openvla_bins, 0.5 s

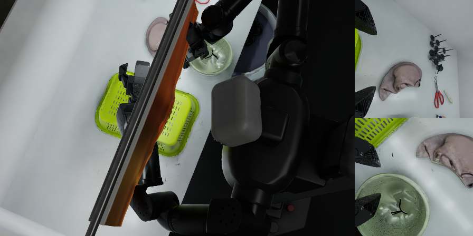R 66 -212 1661, 6 19 98, 86 -51 4, 50. L -135 -195 1638, 0 -63 78, 98 15 12, 92. Camera 1669, 0 -23 -97

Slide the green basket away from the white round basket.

132 128 123 130 117 131 140 131 122 131 127 129 132 255
